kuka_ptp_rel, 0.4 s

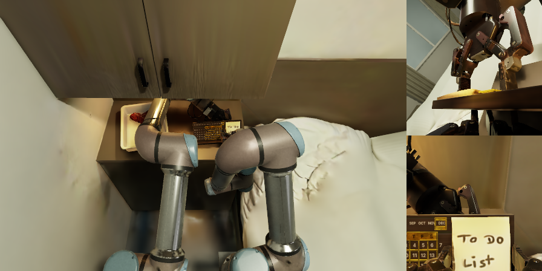R joints -76 -131 -130 56 81 185, 645 -225 81, 90 7 -42, 8 -100 -1, 81. L joints -96 -155 -39 -124 36 13, 673 -221 69, -52 -76 -40, -38 62 -69, 13. Camera -87 -41 1088, 57 -2 -82, -2 -100 2

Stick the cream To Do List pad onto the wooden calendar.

R: PTP_REL {A1 1.20, A2 4.72, A3 -6.90, A4 2.08, A5 -1.09, A6 0.51}
R: GRIP(87.6)
L: PTP_REL {A1 2.01, A2 -0.32, A3 3.94, A4 1.41, A5 -2.16, A6 1.74}
L: GRIP(44.8)
